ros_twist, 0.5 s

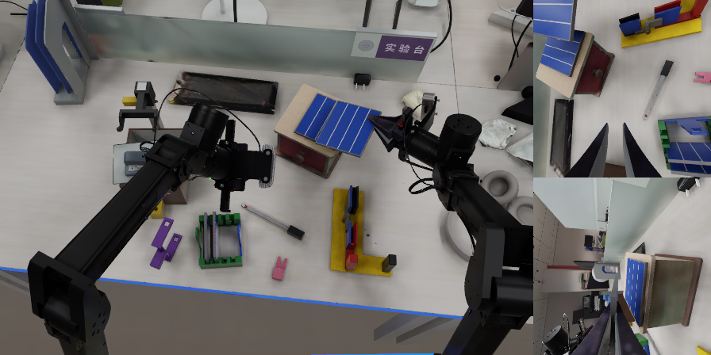R 521 -223 170, 68 71 -20, -9 -19 -98, 5. L 409 35 161, 27 -52 -81, -92 9 -37, 18. Camera 1 0 953, 44 0 -90, -1 -100 -1

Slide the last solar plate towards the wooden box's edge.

right_twist: {linear: {x: -0.061, y: 0.006, z: 0.049}, angular: {x: -0.62, y: 0.21, z: 0.12}}
right_gripper: {position: 0.000}
left_twist: {linear: {x: 0.077, y: -0.044, z: 0.020}, angular: {x: -0.41, y: 0.16, z: 0.58}}
left_gripper: {position: 0.022}
